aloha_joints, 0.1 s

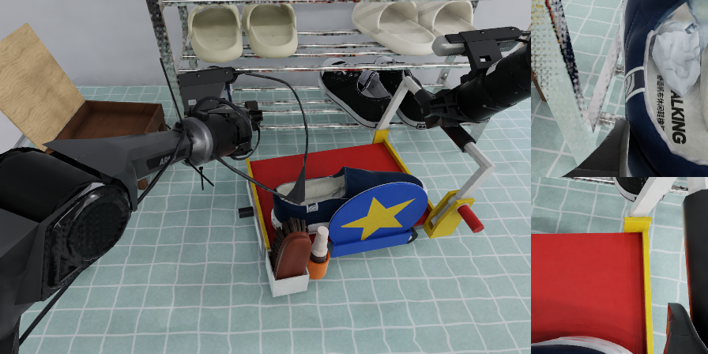R joints 5 98 -82 5 44 -8, 450 -240 205, 56 10 -82, 19 -98 1, 26. L joints -31 125 -94 76 36 -95, 566 132 131, 84 17 -51, 19 -98 -1, 86. Camera 6 48 538, 69 0 -72, -1 -100 -1
[-0.539, 2.180, -1.637, 1.325, 0.622, -1.662, 0.86, 0.079, 1.713, -1.435, 0.094, 0.771, -0.138, 0.26]

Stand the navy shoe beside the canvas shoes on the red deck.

[-0.524, 2.213, -1.667, 1.333, 0.614, -1.664, 0.87, 0.076, 1.715, -1.435, 0.090, 0.771, -0.138, 0.26]
